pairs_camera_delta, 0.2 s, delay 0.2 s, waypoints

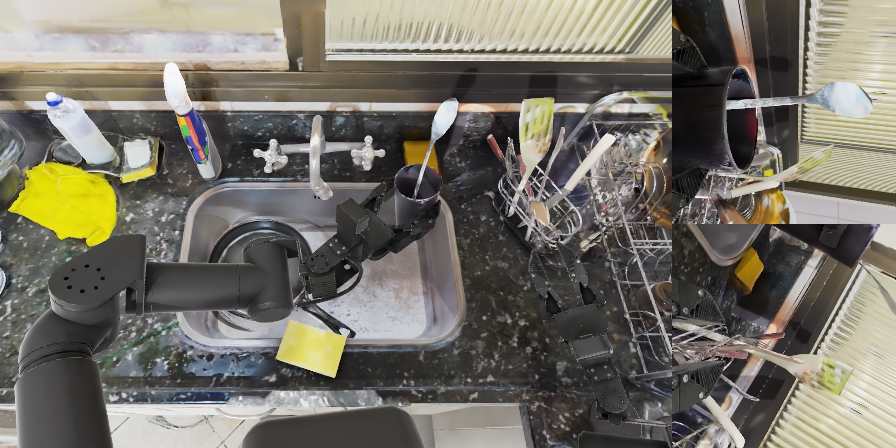R 383 48 767, -19 -87 45, 86 -37 -36, 35. L 158 -58 785, 75 -58 32, 66 63 -42, 73. Camera 1015, 1 -44 -90

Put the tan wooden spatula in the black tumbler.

R: position x=-2 y=-27 z=+9 rotation rx=+0.1 ry=-0.1 rz=+0.0 grip=+1 | L: position x=+0 y=+0 z=+0 rotation rx=+0.2 ry=+0.0 rz=+0.0 grip=-23
